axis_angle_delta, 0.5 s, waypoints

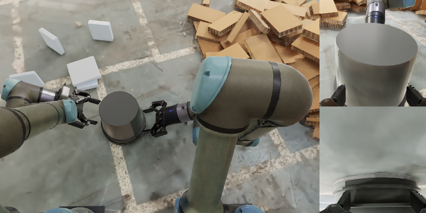R 409 46 36, 1 86 -50, -100 1 0, 87. L 412 218 125, -3 -83 -56, -100 -2 8, 88. Camera -4 -18 1017, 44 0 -90, -1 -100 0

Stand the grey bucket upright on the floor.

right position: 0.2 0.0 -0.6; rotation: -0.99 -0.10 -0.08 0.2
left position: 0.0 -0.2 -0.2; rotation: 0.31 -0.93 -0.20 2.7
